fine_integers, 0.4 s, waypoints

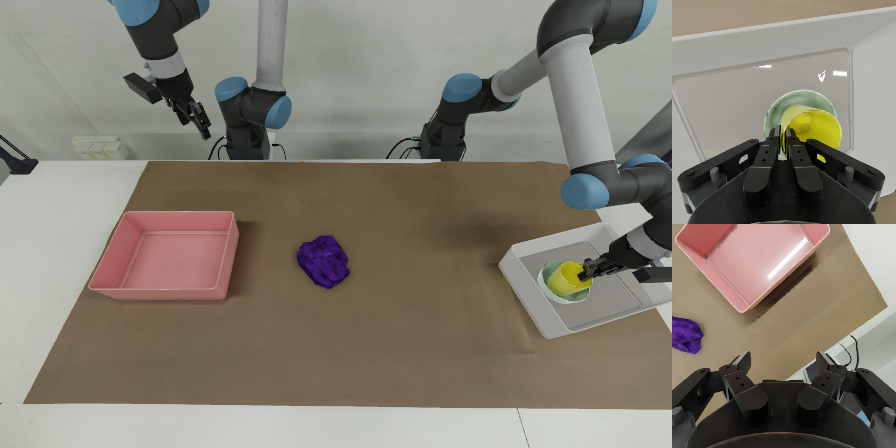R 336 -411 301, -1 -1 -100, -66 -76 1, 85. L 665 606 80, 1 -12 -99, 6 -99 12, 5. Camera 979 -61 798, -56 1 -83, 2 100 0
33581,-41065,30110,29352,-10958,-60,8493,66471,60594,8020,30215,906,71,478

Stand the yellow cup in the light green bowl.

33580,-41064,30105,29352,-10958,-61,8492,66443,60588,7289,30220,907,53,0
